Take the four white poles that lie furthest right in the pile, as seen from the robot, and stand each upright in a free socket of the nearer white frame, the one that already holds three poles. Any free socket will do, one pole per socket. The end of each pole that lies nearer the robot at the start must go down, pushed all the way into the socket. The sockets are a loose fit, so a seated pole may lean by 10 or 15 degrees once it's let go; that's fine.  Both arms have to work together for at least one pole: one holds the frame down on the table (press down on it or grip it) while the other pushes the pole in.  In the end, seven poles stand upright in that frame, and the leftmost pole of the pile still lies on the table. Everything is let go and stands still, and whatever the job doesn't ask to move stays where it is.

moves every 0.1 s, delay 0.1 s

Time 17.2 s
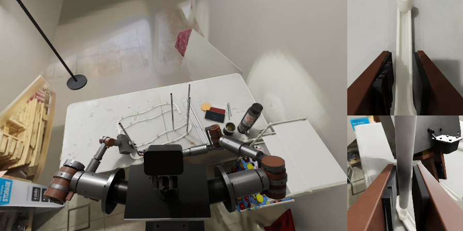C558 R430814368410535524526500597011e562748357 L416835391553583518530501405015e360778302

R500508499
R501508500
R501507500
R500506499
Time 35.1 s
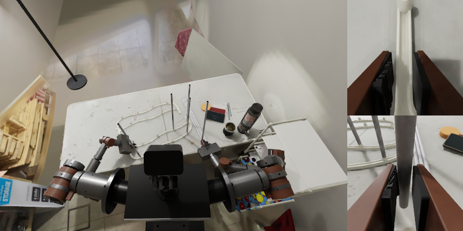C558 R547808389470539587594500533011e645764322 L416835391553583518530501405016e360778302

R498498496505500501500
R499501497
hold
hold
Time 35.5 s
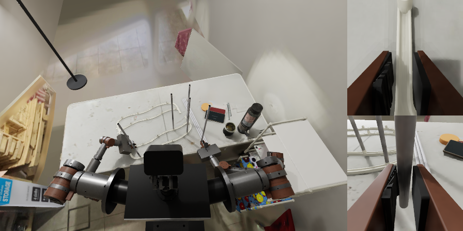C558 R546808387469536588594500533011e643765319 L416835391553583518530501405016e360778302

hold
R495502503e496502502
R481508509500498500500e486506508
R462515517500495500500e472510516
R444518525499493500500e458513524
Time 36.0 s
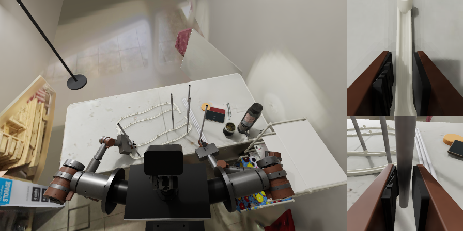C558 R535813392465537586593500538011e633768325 L416835391553583518530501405016e360778302

R428516530499492500500e445512530
R416511533500490501500e436508534
R409504532501489501500e432501536
R408497530501489501500e429494536
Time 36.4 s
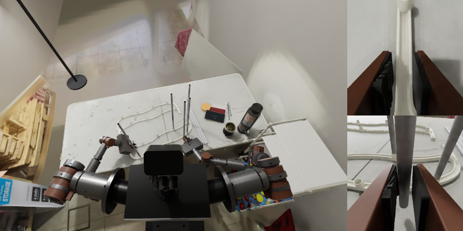C558 R505819403454537581587500549011e613770335 L416835391553583518530501405016e360778302

R410489526501489501500e431488533
R418484521501490500500e437483529
R430482515501491501500e446482522
R448483510501493501500e460484515
